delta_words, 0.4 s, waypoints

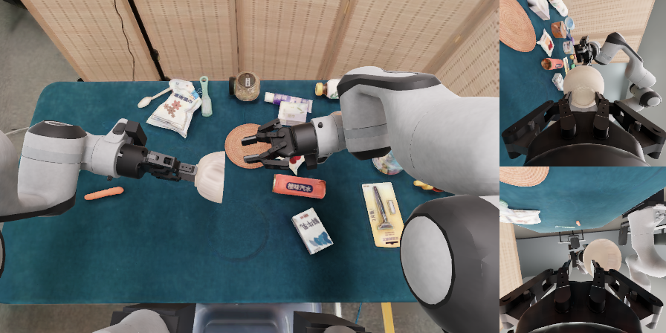R 1 643 294, -98 14 -14, 12 -12 -99, 40. L -135 630 229, 98 14 -17, 13 -99 -6, 48. Camera 861, 0 93 36, 100 0 0

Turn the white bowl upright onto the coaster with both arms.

R left 14 up 10 away 24 tipaway 5 ccw 2 tipleft 9 close 1 L left 3 away 25 tipaway 2 ccw 1 tipright 7 close 40
